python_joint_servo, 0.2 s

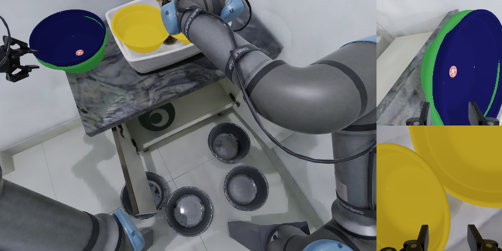R joints -66 -137 -57 -56 109 58, 814 8 161, 18 41 -89, -47 -76 -45, 48. L joints -50 -112 -102 -35 53 -32, 690 498 176, 62 -26 -74, 67 -31 68, 47. Camera 155 4 752, 38 -4 -93, -9 -100 0
right.servo_j([-1.145, -2.386, -0.997, -0.971, 1.901, 1.014])
right.gripper.move(0.048)
left.servo_j([-0.879, -1.952, -1.789, -0.609, 0.926, -0.567])
left.gripper.move(0.047)

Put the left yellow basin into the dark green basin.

right.servo_j([-1.139, -2.400, -0.997, -0.955, 1.899, 1.019])
right.gripper.move(0.038)
left.gripper.move(0.048)
